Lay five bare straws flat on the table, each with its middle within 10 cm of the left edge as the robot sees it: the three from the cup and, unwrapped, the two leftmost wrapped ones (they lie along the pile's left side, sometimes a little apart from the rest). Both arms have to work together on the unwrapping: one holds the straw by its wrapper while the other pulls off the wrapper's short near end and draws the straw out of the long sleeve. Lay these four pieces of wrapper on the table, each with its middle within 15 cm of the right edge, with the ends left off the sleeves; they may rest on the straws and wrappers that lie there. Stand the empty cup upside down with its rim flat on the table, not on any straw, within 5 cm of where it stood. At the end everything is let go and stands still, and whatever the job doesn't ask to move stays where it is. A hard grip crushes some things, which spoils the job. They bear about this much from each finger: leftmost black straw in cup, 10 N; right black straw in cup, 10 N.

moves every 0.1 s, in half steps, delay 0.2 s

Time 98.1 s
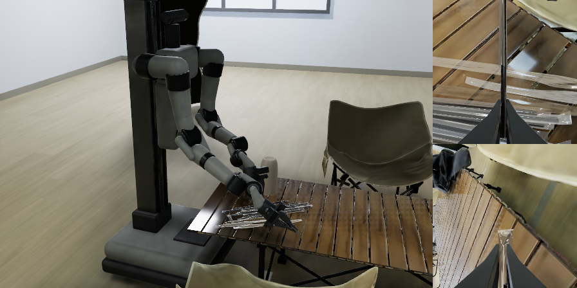C520 R568709593580548465442578476006e474649664 L544709644531570435409501458004e489654747

R497492486 L480518536
R498486479 L477522535
R499482475493504498500 L477524535
R497480471493504498500 L475526535506498504500
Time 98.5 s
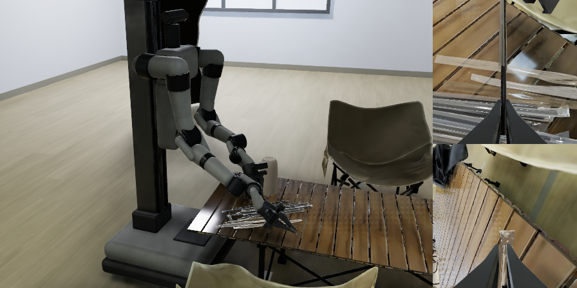C520 R568712596580550467442578477007e473649664 L543706648532568433409501458004e488655752

R498476468492506497500 L475530535506498504500
R497474465492506497500 L475532535508500503500
R500470461490506497500 L476532537508500503500
R501468459490506495500 L479530534508500503500
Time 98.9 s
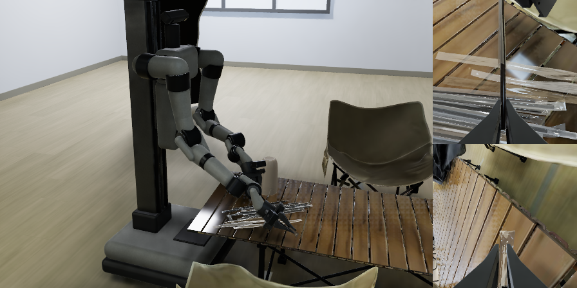C520 R568713598580551469441578478007e473649665 L542705650532567433409500458004e487655754

R500468457490508495500 L479532530508498503500
R500466455490508495500 L482530524508498503500
R500466455490508495500 L485526521508498503500
R498468458490508497500 L488524520508500503500
